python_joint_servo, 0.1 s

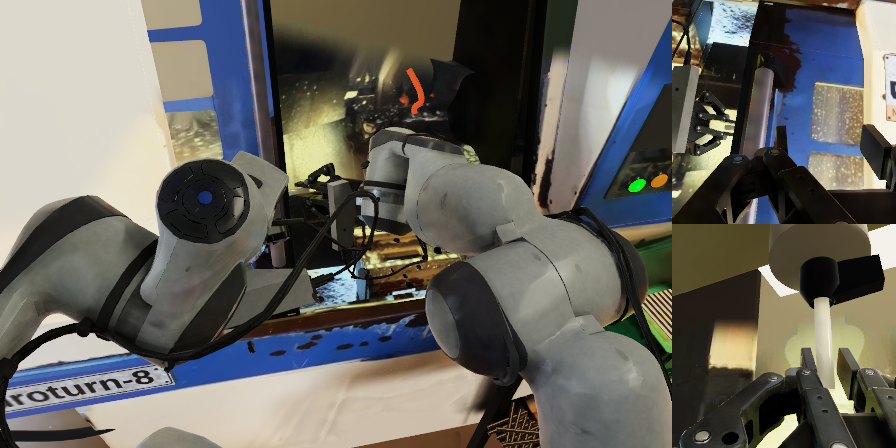R joints 34 33 -4 -96 113 138 -24, 648 296 257, 31 90 -30, 38 17 91, 22. L joints -16 -79 13 -162 35 113 -46, 306 287 439, 54 22 -81, -48 87 -8, 56. Camera -122 53 966, 69 15 -71, 21 -98 0
right.servo_j([0.591, 0.583, -0.068, -1.684, 1.969, 2.400, -0.423])
right.gripper.move(0.022)
left.servo_j([-0.278, -1.379, 0.231, -2.825, 0.602, 1.969, -0.807])
left.gripper.move(0.056)

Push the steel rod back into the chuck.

right.servo_j([0.591, 0.581, -0.065, -1.685, 1.972, 2.404, -0.425])
right.gripper.move(0.025)
left.gripper.move(0.055)
